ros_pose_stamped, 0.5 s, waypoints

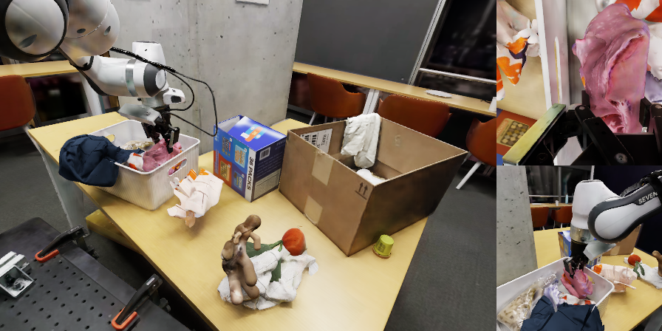R 710 237 169, 7 2 -100, -13 99 1, 49. Camera 172 -432 606, 74 44 -51, 54 -84 7
pose: {position: {x: 0.7096, y: 0.2370, z: 0.1689}, orientation: {x: -0.067, y: 0.997, z: 0.006, w: 0.035}}
gripper: {position: 0.0488}

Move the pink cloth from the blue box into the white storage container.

pose: {position: {x: 0.7250, y: 0.2371, z: 0.1511}, orientation: {x: -0.056, y: 0.997, z: 0.004, w: 0.049}}
gripper: {position: 0.0089}
